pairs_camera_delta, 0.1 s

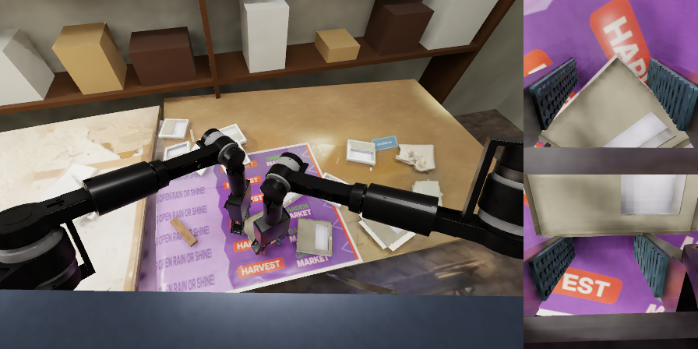R 29 237 818, 1 59 81, 86 -41 29, 53. L -63 170 861, 1 60 80, 26 -77 58, 60. Base. Camera 817, 0 -59 -81

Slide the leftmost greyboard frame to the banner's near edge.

R: position x=-1 y=-1 z=+2 grip=+1 | L: position x=+0 y=+1 z=+1 grip=+1 | base forward=+0 left=+0 turn_left=+0.0
